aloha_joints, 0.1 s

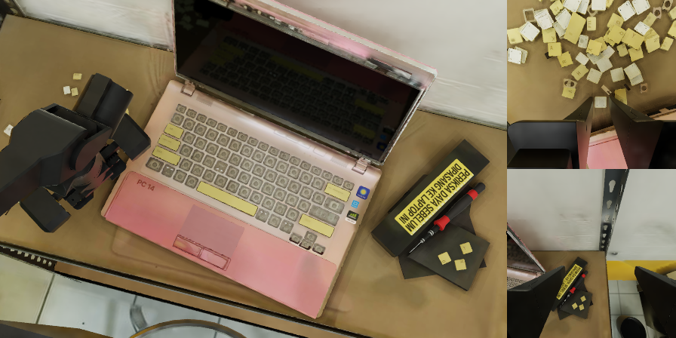R joints 0 71 73 -44 -1 0, 356 -311 263, 74 1 -67, 0 -100 -1, 85. L joints -10 99 57 -45 -9 -68, 299 282 13, 9 14 -99, 85 -52 0, 19. Camera 127 -4 877, 27 7 -96, 25 -97 0
[-0.177, 1.728, 1.003, -0.783, -0.152, -1.195, 0.23, -0.007, 1.243, 1.275, -0.767, -0.015, 0.003, 0.99]

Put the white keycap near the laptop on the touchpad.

[-0.177, 1.730, 1.001, -0.780, -0.152, -1.195, 0.10, -0.007, 1.243, 1.275, -0.767, -0.015, 0.003, 0.99]
